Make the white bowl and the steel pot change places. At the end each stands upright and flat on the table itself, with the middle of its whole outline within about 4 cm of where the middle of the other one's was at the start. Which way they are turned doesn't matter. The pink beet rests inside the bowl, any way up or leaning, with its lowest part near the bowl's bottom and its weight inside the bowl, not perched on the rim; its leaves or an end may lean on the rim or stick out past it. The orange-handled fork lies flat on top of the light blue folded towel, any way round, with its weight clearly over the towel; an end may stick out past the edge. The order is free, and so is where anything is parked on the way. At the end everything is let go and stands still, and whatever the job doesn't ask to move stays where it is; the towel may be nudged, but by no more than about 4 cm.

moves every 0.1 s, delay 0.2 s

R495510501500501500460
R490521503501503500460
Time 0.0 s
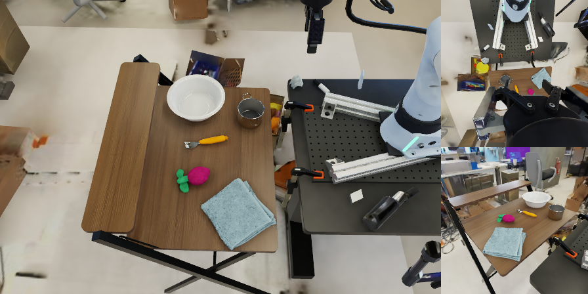C558 R556662424508599488491489401087e668582415

R481541506501507501460
R473559509502512501468
R469571511503516501478
R467577512503519501487
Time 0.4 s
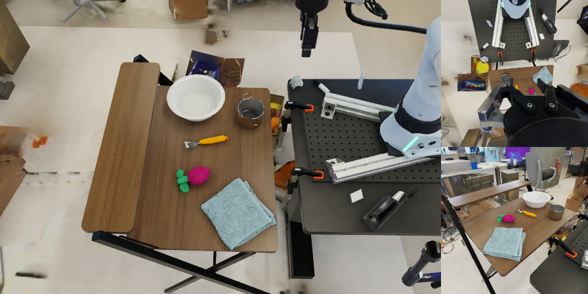C558 R550673426505599489485490402053e662581415

R465578512503521501500
R465577512504523501500
R464576511504524501500
R463576510504524501500
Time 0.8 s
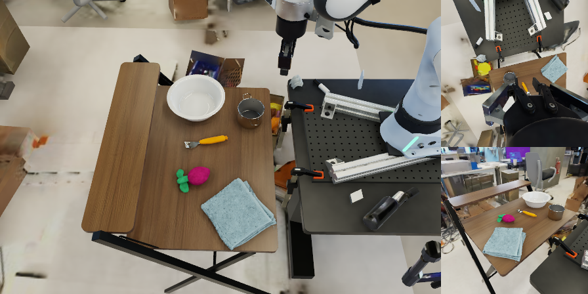C558 R540696429502600493466494406045e646579416

R463576510504524500500
R463577511504523500500
R462572511503521500500
R462569512503518500500
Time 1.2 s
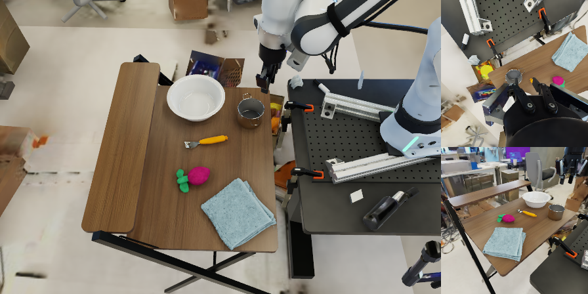C558 R533715432500600496448497415045e628581418

R465559511503514500500
R468551510502511500500
R474537507502508500500
R479526506501506500500
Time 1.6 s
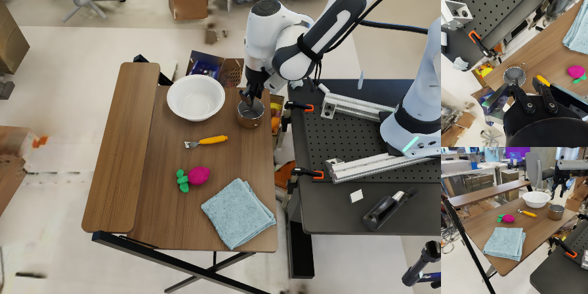C558 R524734434500600499435499424045e609588419

R486514504501504500500
R490506502
R493501501
R495499501
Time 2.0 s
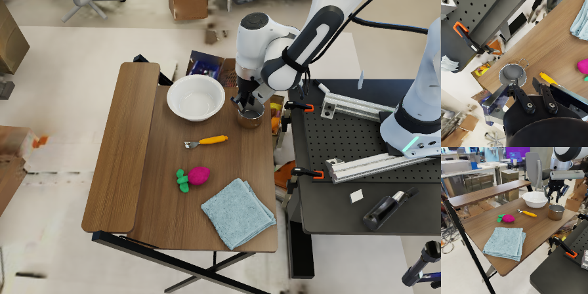C558 R520741436501600500432500426045e600592420

R497499501
R497499500
R498499500
hold
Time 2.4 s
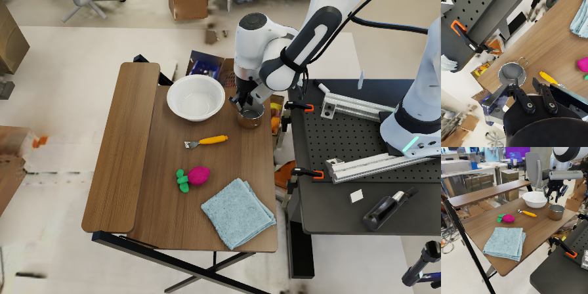C558 R520741436500600500432500427045e600593420

hold
hold
hold
R499512499
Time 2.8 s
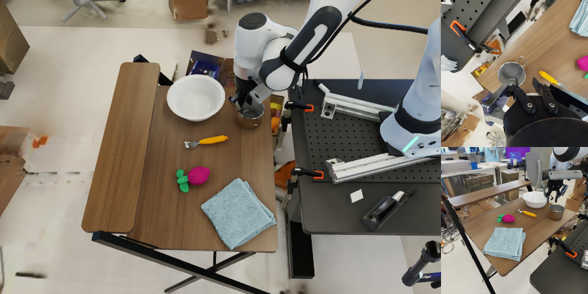C558 R519741436500600500431500427045e599593420

R499524498
R498536498
R497545498
R496541498
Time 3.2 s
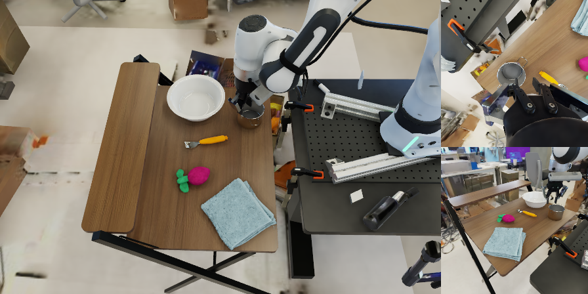C558 R519745435500600500432500427045e597595420

R495533499
R495520500
R496509500
R497501500
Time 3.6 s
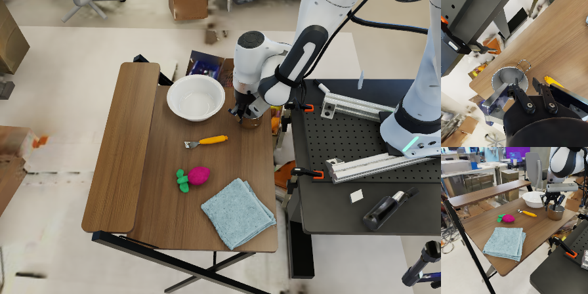C558 R519756435501600501432501427045e590600421

R498498500
R499498500499501501460
R500498500499501501460
R500499500499501500460
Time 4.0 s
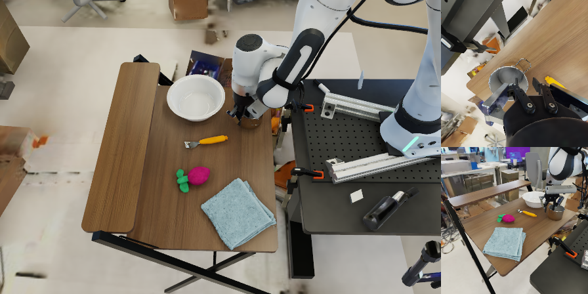C558 R518756435500600501432501427038e589602421

R501499500499501500468
R501499500499500500477
R501499500499500500486
R501499500499499500495
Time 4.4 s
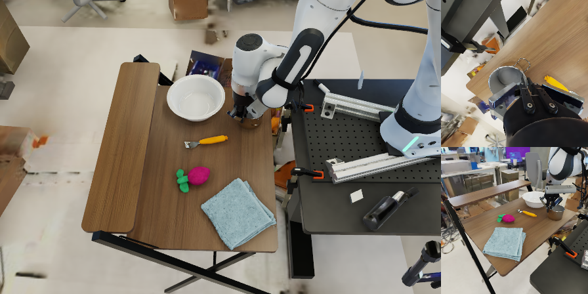C558 R518756435500600500431500428006e589602421

R501499500500499500495
R502499500500499500495
hold
hold
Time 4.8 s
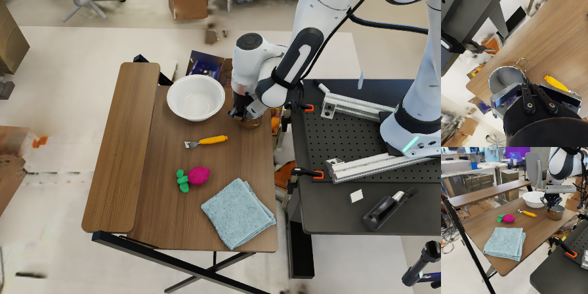C558 R518756435500600500431500428005e589602421

hold
hold
R502487500
R502475500
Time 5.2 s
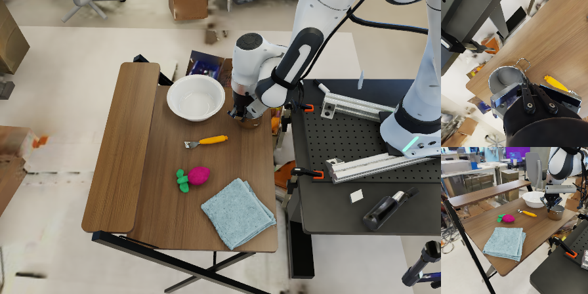C558 R518756435500600500431500427005e589601421

R502467500
R503462500
R505470500
R506480500
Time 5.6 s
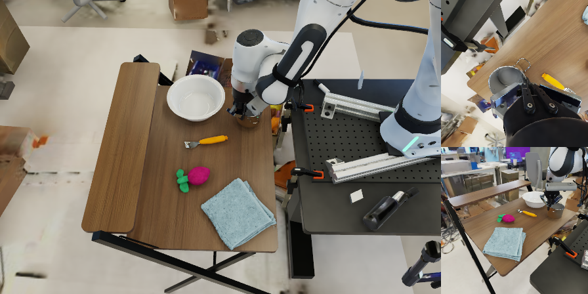C558 R517749435498600500431498427005e592598421

R507490501
R507496501
R504498501
R502498501
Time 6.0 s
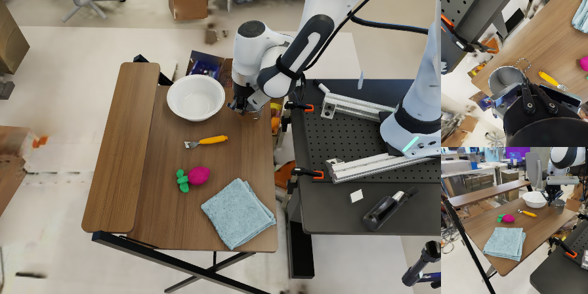C558 R518746435499600499431499427005e596596420

R500498501
R499498501
R499499501
hold
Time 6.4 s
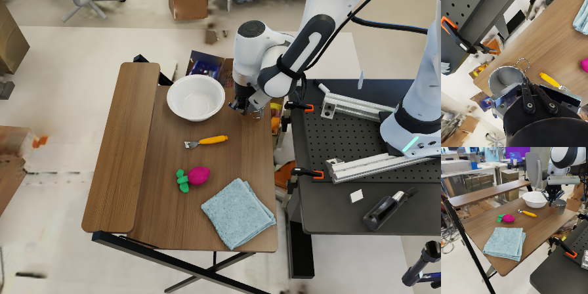C558 R519746435500600500431500427005e596595420

hold
hold
hold
R495500490500498500495
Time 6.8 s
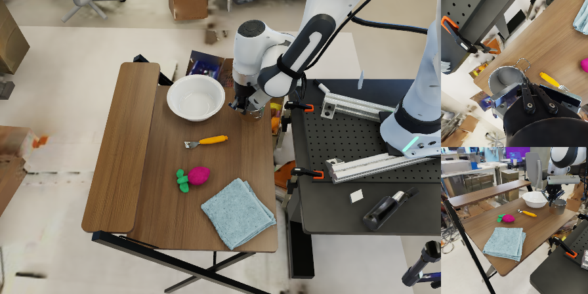C558 R519745435500600500432500427005e596595420

R491500480500495500495
R483499459500487500495
R476499442499479500495
R470500429499472500495
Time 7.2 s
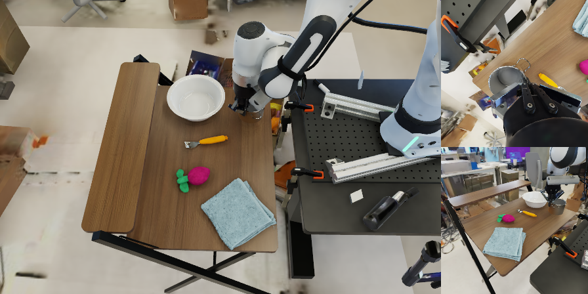C558 R518745431500600501435500424005e596595418

R467501425499467500495
R466505428499468500495
R466509432499471499495
R469517443499480499495
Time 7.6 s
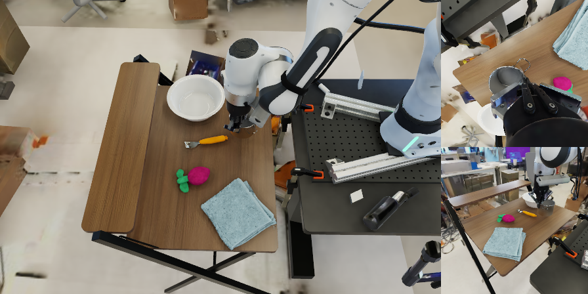C558 R511742409499600501460500408005e594596413

R472524452499487499495
R479534470499493499495
R484542483499496499495
R488541492
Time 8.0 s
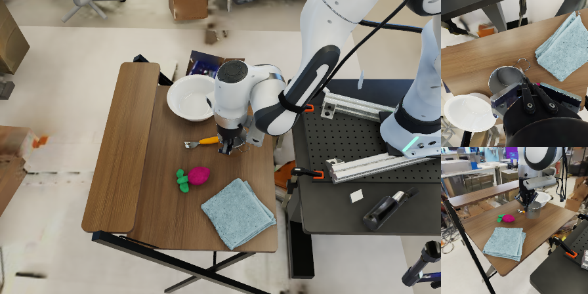C558 R505745393500600501475501403005e590600408

R489536496
R488526497
R488517497499499503495
R488511497499499503495
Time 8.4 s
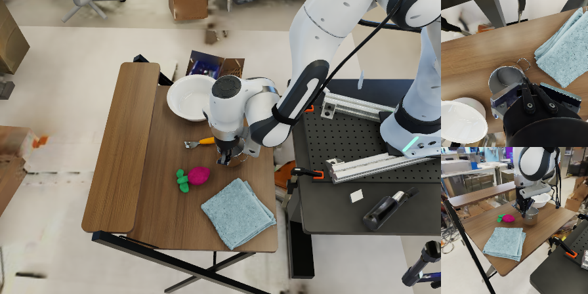C558 R505753392503600501476502403005e585605407

R489509497499499503495
R490509497499499503539
R491509497499500502539
R493509498499500502537
